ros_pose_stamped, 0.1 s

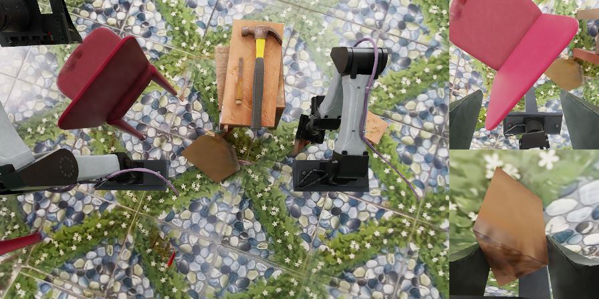R 143 -313 81, 2 -4 -100, -23 -97 3, 57. L 281 358 672, 48 0 -88, 2 -100 1, 87. Camera 4 -10 1161, 9 4 -100, 0 -100 -4
right_pose: {position: {x: 0.1433, y: -0.3134, z: 0.0807}, orientation: {x: 0.993, y: -0.118, z: 0.014, w: 0.016}}
right_gripper: {position: 0.0566}
left_pose: {position: {x: 0.2814, y: 0.3578, z: 0.6725}, orientation: {x: 0.969, y: 0.010, z: 0.247, w: 0.005}}
left_gripper: {position: 0.0870}

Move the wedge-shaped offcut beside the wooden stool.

right_pose: {position: {x: 0.1555, y: -0.3097, z: 0.0796}, orientation: {x: 0.993, y: -0.119, z: 0.028, w: 0.004}}
right_gripper: {position: 0.0380}
left_pose: {position: {x: 0.2814, y: 0.3577, z: 0.6725}, orientation: {x: 0.969, y: 0.010, z: 0.247, w: 0.005}}
